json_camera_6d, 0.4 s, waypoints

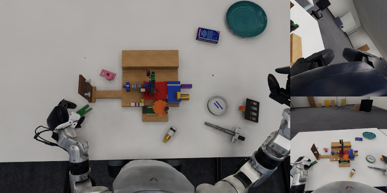R 303 -55 493, -80 -57 17, 29 -63 -72, 14, tips -19 69 118, -18 99 118, -53 46 56. L -257 61 807, 43 -11 90, -59 -79 18, 43, tips 10 58 125, 15 117 123, 51 52 62. Camera 832, 0 -22 -98
{"right": {"position": [0.303, -0.055, 0.493], "rotation": [-0.517, 0.530, -0.673, 0.295, -0.628, -0.721], "gripper": 0.014, "thumb": [-0.019, 0.069, 0.118], "index": [-0.018, 0.099, 0.118], "middle": [-0.053, 0.046, 0.056]}, "left": {"position": [-0.257, 0.061, 0.807], "rotation": [-0.688, 0.603, 0.404, -0.587, -0.790, 0.179], "gripper": 0.043, "thumb": [0.010, 0.058, 0.125], "index": [0.015, 0.117, 0.123], "middle": [0.051, 0.052, 0.062]}}

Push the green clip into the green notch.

{"right": {"position": [0.303, -0.055, 0.492], "rotation": [-0.519, 0.529, -0.671, 0.294, -0.627, -0.721], "gripper": 0.019, "thumb": [-0.019, 0.070, 0.118], "index": [-0.018, 0.099, 0.118], "middle": [-0.053, 0.046, 0.056]}, "left": {"position": [-0.260, 0.064, 0.812], "rotation": [-0.688, 0.611, 0.391, -0.592, -0.785, 0.183], "gripper": 0.039, "thumb": [0.010, 0.058, 0.125], "index": [0.015, 0.117, 0.123], "middle": [0.051, 0.052, 0.062]}}
